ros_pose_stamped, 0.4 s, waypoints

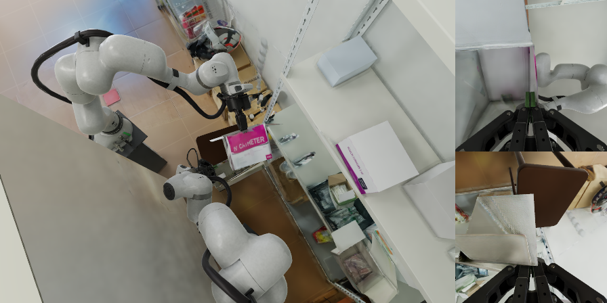R 179 -88 924, 59 -8 -80, 35 92 17, 5. L 340 -133 1142, -51 -83 -24, -13 -20 97, 4. Camera 73 -277 2141, 17 15 -97, 66 -75 -1
right_pose: {position: {x: 0.1787, y: -0.0878, z: 0.9238}, orientation: {x: 0.196, y: 0.929, z: 0.026, w: 0.314}}
right_gripper: {position: 0.0048}
left_pose: {position: {x: 0.3400, y: -0.1329, z: 1.1423}, orientation: {x: 0.757, y: -0.216, z: -0.165, w: 0.594}}
left_gripper: {position: 0.0037}

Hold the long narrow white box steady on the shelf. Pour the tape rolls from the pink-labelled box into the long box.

right_pose: {position: {x: 0.2135, y: -0.1143, z: 0.9154}, orientation: {x: 0.200, y: 0.926, z: 0.010, w: 0.319}}
right_gripper: {position: 0.0000}
left_pose: {position: {x: 0.3601, y: -0.0688, z: 1.1216}, orientation: {x: 0.803, y: -0.194, z: -0.153, w: 0.542}}
left_gripper: {position: 0.0004}
